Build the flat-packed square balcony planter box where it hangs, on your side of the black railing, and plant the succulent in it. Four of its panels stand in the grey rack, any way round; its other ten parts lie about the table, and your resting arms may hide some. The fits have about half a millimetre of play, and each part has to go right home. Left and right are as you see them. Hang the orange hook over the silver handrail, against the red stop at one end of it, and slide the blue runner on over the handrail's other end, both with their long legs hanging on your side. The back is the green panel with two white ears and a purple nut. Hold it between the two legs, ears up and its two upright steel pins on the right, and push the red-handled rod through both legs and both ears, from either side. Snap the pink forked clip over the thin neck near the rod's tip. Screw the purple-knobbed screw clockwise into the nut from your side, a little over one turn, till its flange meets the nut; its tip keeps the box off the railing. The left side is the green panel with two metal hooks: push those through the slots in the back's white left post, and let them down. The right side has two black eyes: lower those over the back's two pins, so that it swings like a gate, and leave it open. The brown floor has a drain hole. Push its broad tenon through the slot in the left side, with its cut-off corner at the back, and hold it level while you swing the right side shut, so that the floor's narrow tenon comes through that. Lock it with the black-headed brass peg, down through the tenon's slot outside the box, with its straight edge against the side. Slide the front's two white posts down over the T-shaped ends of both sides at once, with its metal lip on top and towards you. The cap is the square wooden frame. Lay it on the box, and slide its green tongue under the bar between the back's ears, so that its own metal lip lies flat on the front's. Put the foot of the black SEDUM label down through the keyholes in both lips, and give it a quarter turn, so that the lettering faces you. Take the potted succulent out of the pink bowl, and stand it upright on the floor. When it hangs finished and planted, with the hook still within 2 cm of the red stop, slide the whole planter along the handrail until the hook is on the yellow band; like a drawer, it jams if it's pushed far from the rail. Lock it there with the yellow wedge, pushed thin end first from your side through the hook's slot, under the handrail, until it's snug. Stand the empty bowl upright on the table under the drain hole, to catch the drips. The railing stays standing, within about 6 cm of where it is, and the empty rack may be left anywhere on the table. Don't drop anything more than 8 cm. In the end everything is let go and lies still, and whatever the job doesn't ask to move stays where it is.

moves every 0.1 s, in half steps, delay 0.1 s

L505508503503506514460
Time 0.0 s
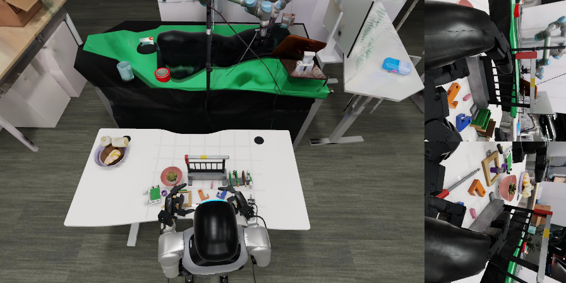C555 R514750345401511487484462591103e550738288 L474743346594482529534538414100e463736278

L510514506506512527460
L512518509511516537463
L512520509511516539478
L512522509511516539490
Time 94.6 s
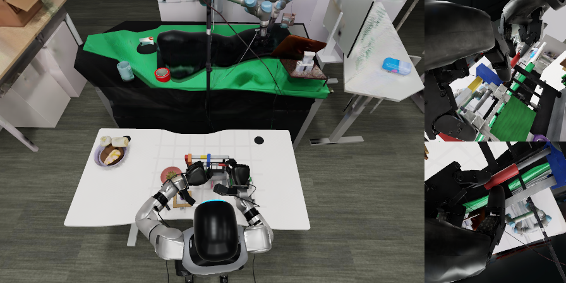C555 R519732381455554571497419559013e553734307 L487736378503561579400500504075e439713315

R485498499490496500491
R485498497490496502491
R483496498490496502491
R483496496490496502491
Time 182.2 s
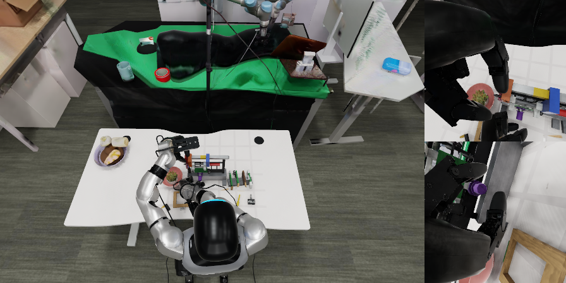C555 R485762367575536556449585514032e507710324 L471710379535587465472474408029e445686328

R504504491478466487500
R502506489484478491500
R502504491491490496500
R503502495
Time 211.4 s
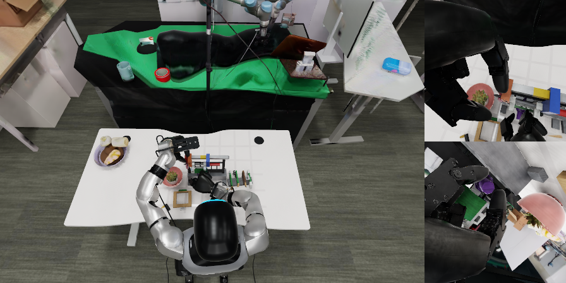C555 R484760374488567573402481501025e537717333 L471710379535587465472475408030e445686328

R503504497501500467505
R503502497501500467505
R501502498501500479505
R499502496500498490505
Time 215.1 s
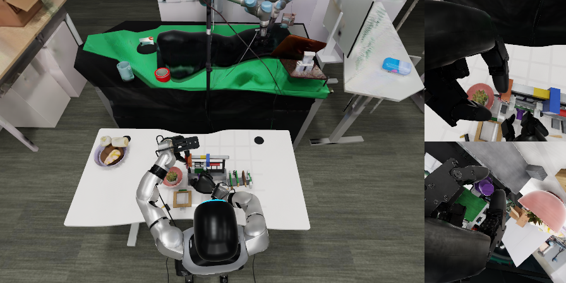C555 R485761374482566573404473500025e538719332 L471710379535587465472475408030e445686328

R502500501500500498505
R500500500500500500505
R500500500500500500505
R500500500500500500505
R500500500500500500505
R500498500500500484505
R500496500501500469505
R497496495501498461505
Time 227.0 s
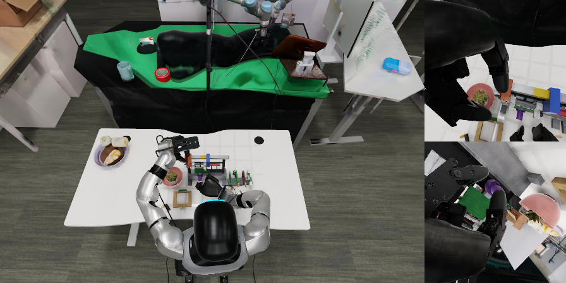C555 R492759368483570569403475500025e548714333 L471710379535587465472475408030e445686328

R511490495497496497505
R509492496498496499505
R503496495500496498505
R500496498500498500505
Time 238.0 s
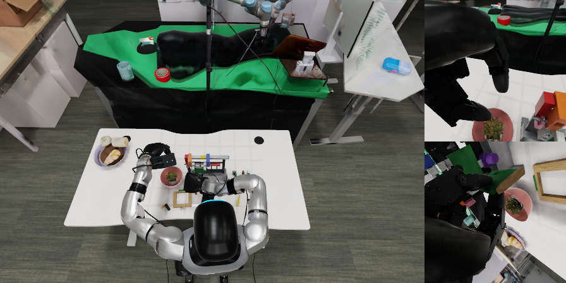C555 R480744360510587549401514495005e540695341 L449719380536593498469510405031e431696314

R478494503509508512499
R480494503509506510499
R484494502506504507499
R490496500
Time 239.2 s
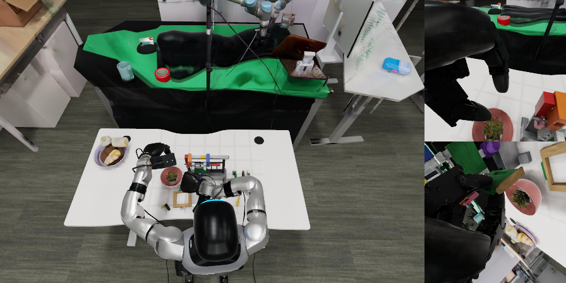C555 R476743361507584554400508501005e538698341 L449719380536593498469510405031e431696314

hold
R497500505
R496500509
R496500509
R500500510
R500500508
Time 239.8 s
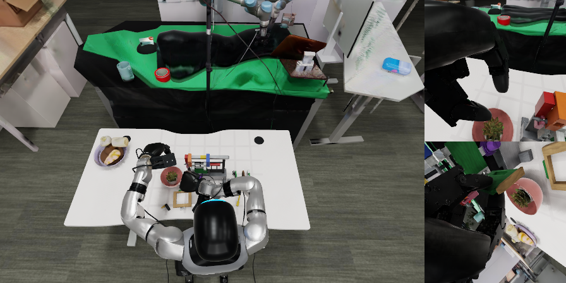C555 R475743362507584554400508501005e537698341 L449719380536593498469510405031e431696314

R500500508
R502500508
R499500506
hold
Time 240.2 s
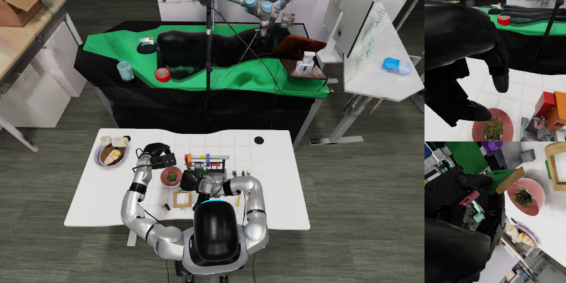C555 R475743363507584554400508501005e537698341 L449719380536593498469510405031e431696314

hold
hold
hold
R499498506
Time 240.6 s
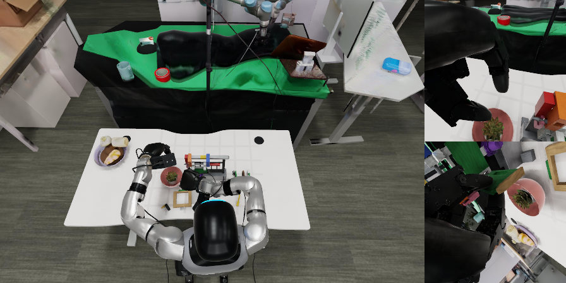C555 R475743364507584554400508501005e537698341 L449719380536593498469510405031e431696314

R501500512500502500499
R500500518
R501500520
R500500518
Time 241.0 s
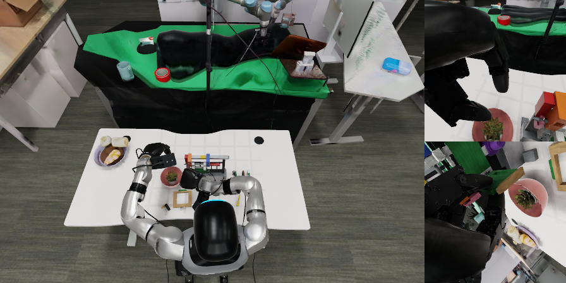C555 R475743366507584554400508501005e537698341 L449719380536593498469510405031e431696314

R502500516
R502506510
R501512504
R500512502
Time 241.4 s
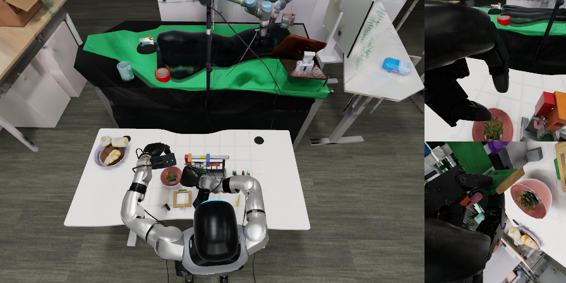C555 R475743368507584554400508501005e536698341 L449719380536593498469510405031e431696314

R503514497497500497499
R505516495
R507514494
R505512497
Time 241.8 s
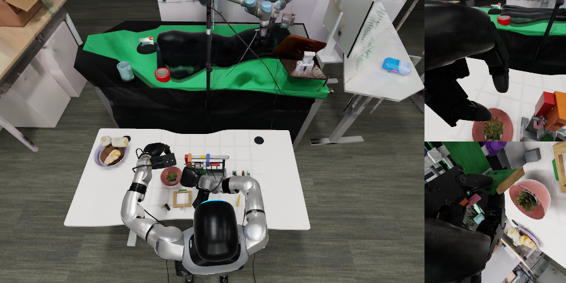C555 R475744368507584554400508501005e535699341 L449719380536593498469510405031e431696314

R505510495
R505510497
R505510497
R506510499
R502504500
R500498500500500500499
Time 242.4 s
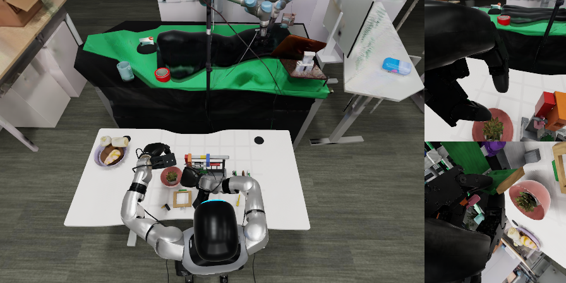C555 R475745368507584554400508502005e536699341 L449719380536593498469510405031e431696314

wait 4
R500498502502500500521
R500498502500500500521
R500500502500500500514
R498498500500500500511
R499498502502500500508
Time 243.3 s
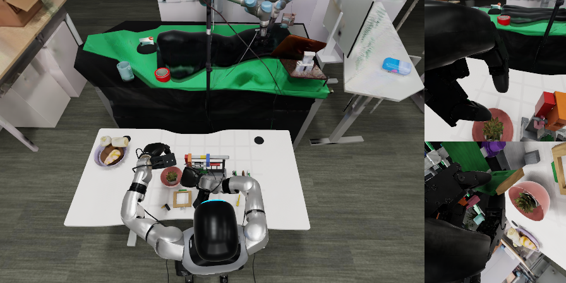C555 R476745368508584554400508501013e536699341 L449719380536593498469510405031e431696314

R498498500500500500507
R498498500500500500506
R498498500500500500506
R498488492500500502506
R498478484500500502505
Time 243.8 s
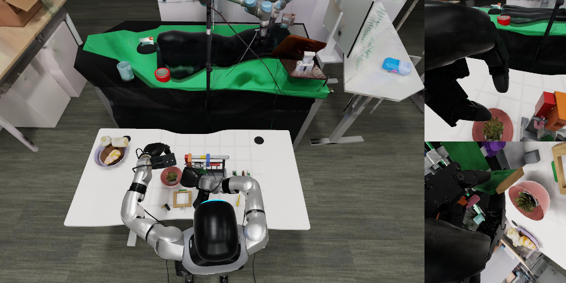C555 R476745368508584554400509502015e536698341 L449719380536593498469510405031e431696314

R498462474499498502505
R499452469499498502505
R499466478499500502505
R499484486498500500505
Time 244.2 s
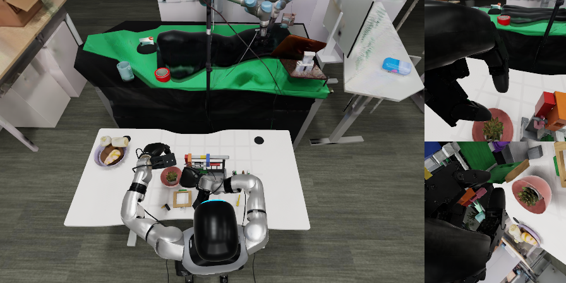C555 R476738365507584554400508501015e538695341 L449719380536593498469510405031e431696314

R499496496500500500505
R500498500500500500505
R500498500500500502505
R500498500500502502505
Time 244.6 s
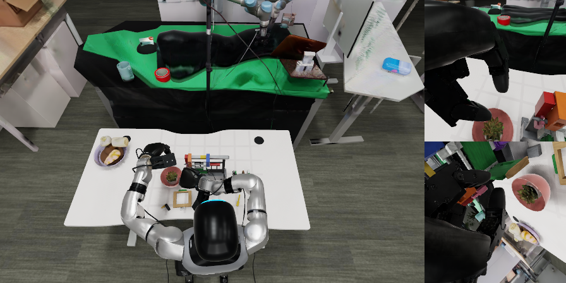C555 R476737364507584554400508501015e539694341 L449719380536593498469510405031e431696314

R529494500500500498494
R560490501499500494494
R573490495501496494500
R571496490500494492500
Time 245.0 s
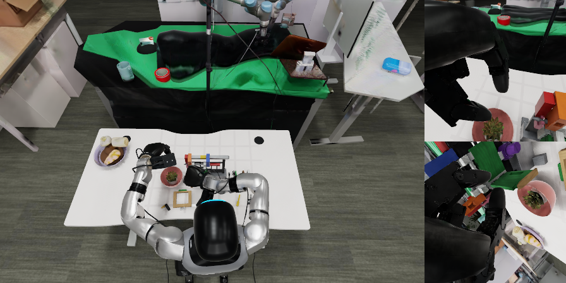C555 R485735365510584553401510504015e545692340 L449719380536593498469510405031e431696314

R571500490500492492500
R570502494500492492500
R571510498500492492500
R571518498500492490500
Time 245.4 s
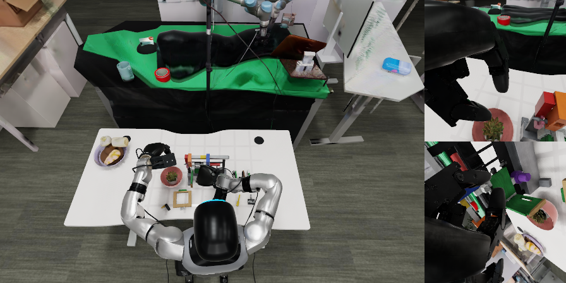C555 R497735365513584553401513503015e555688338 L449719380536593498469510405031e431696314

R572522500500494490500
R569532505500494490500e540508476
R569540507498494490500e534514478
R566542509500496490500
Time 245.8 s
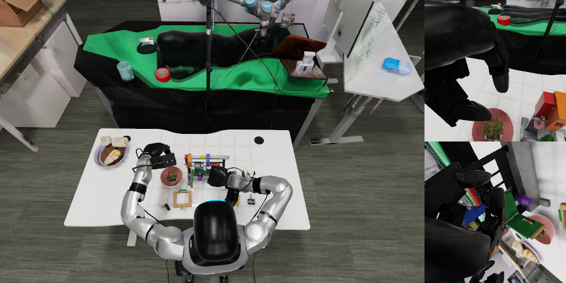C555 R509739366516583553402518501015e563687334 L449719380536593498469510405031e431696314

R564542518502496491500
R563554516500498490500
R563558516498498490500
R559558517498498490500
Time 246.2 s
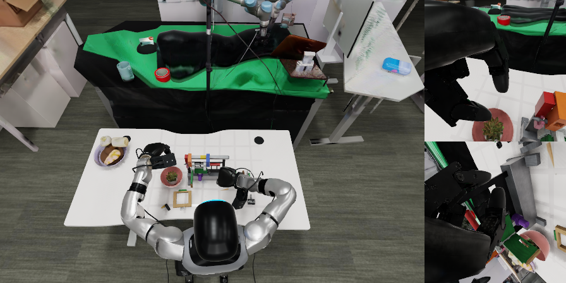C555 R520746369518582554402522500015e566690331 L449719380536593498469510405031e431696314

R551558517498498490500
R542552515498498490500
R535542510498500492500
R530536507499500494500
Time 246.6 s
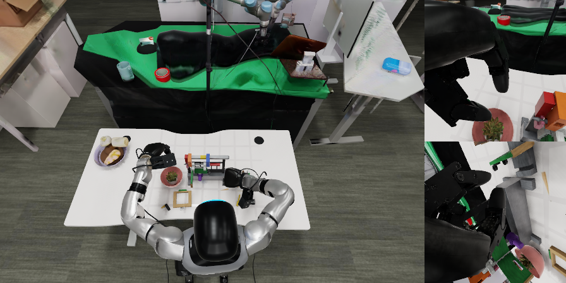C555 R527754372521582554403525499015e566694332 L449719380536593498469510405031e431696314

R524532505
R521530503
R519526502499500494500
R518524500499500494500
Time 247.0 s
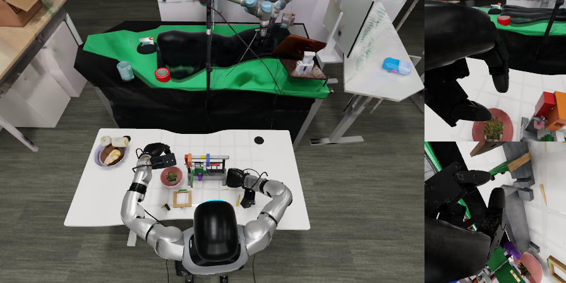C555 R530758374522581554404526499015e564696332 L449719380536593498469510405031e431696314

R516522500
R516522500
R516522500
R514518497497498495500
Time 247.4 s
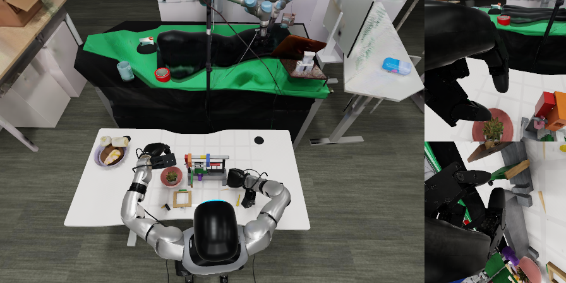C555 R531761375522581554404527500015e563698333 L449719380536593498469510405031e431696314

R511514495497498495500
R509510494
R507508494
R507508494
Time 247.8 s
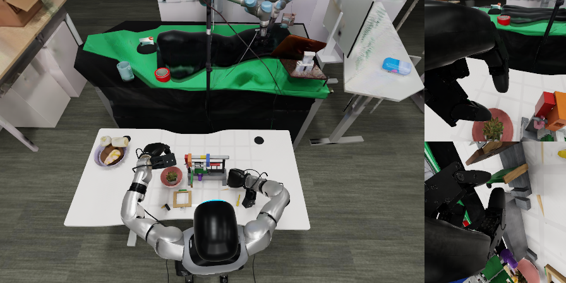C555 R532762375523581554404528499015e563699333 L449719380536593498469510405031e431696314

R507508494
R505506497
R503504497
R503504497
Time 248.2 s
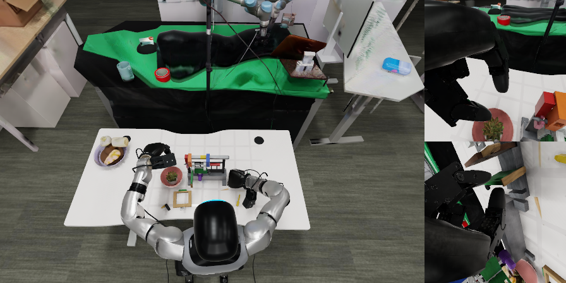C555 R533762375524581554404529498015e563699333 L449719380536593498469510405031e431696314

hold
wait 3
R500514502
R500524502502502500500
R501524504
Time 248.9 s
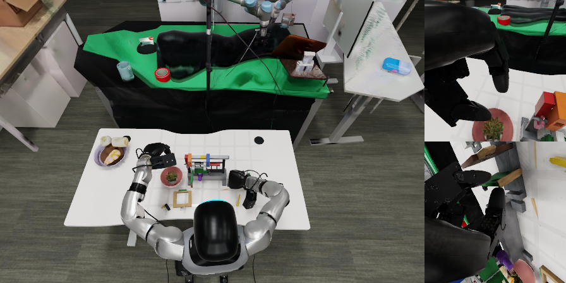C555 R533764374523581553404529498015e563700333 L449719380536593498469510405031e431696314

R503518505
R501516506
R503516503
R503510503
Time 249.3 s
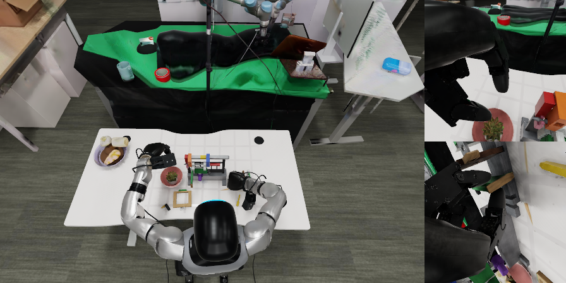C555 R533768374524581554404529499015e561703333 L449719380536593498469510405031e431696314

R503510503
R500514502
R500518500
R503516495
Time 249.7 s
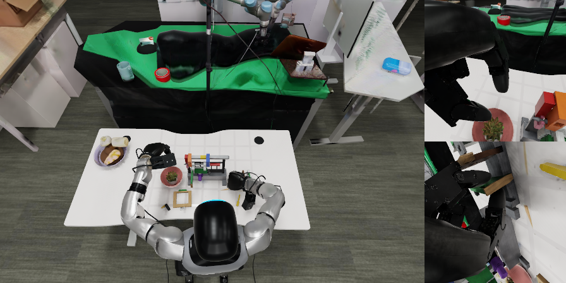C555 R532769376523580556404529499015e560705333 L449719380536593498469510405031e431696314

R504516489
R503518485493500497500
R503518487493502497500
R503516487493502497500
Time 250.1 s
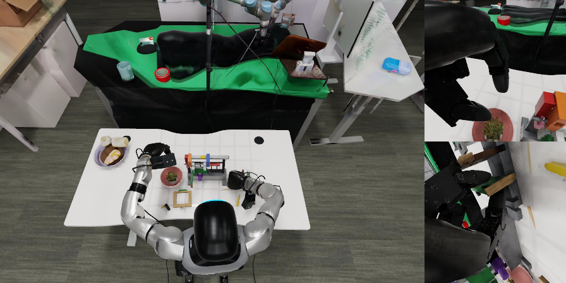C555 R532769377523579557404528500014e559705333 L449719380536593498469510405031e431696314

R503516485493502497500
R502518483493500497500
R502518483493500497500
R504518483493500497500
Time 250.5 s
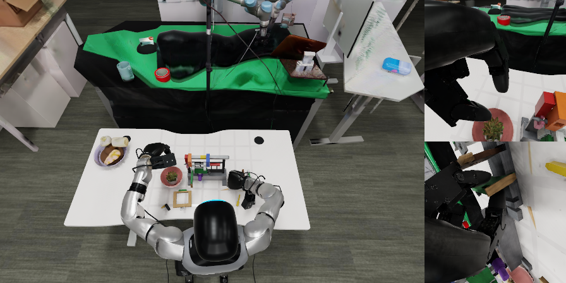C555 R532769377524579557404529500014e559706333 L449719380536593498469510405031e431696314

R504518483491500498500
R502518483491500498500
R504518483491500498500
R503516485493500497500
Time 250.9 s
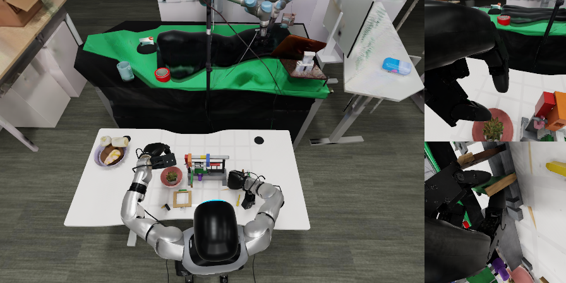C555 R532769377523578557404528500014e559706333 L449719380536593498469510405031e431696314

R503516485493500497500
R503516485493500497488
R502518483491500498488
R502518483491500498492
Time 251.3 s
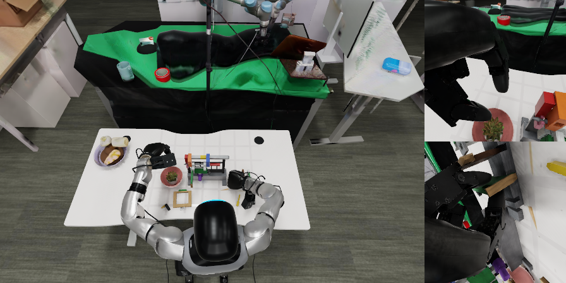C555 R532769377523578558404528500009e559706333 L449719380536593498469510405031e431696314

R504518483491502496500
R504518483491502496500
R504518483491500496500
R503506487493500497497
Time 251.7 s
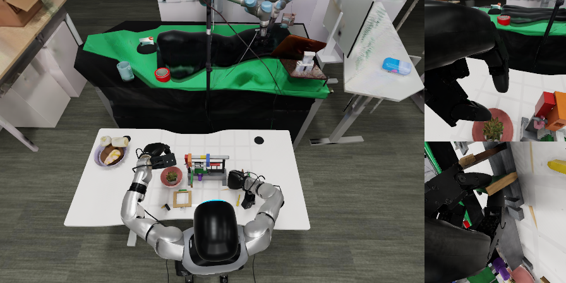C555 R532769377523578558404528500007e559705333 L449719380536593498469510405031e431696314

R502496491496500499497
R503482495498500500497
R503470503
R499446504
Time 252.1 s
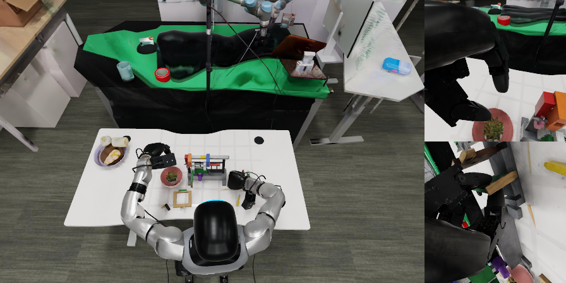C555 R532768376523580556404528500007e561704333 L449719380536593498469510405031e431696314

R499430502
R495450497
R488480494
R491496498
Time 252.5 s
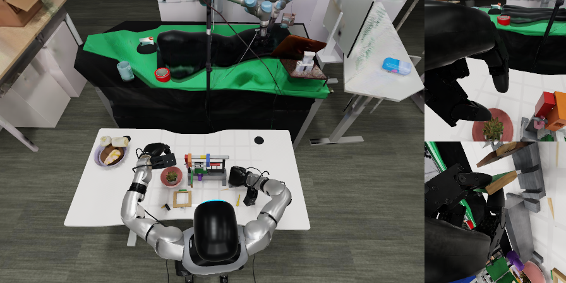C555 R533759376524580556404529500007e564697333 L449719380536593498469510405031e431696314

R497494503
R497494503
R497494503
R499496504
R499496502
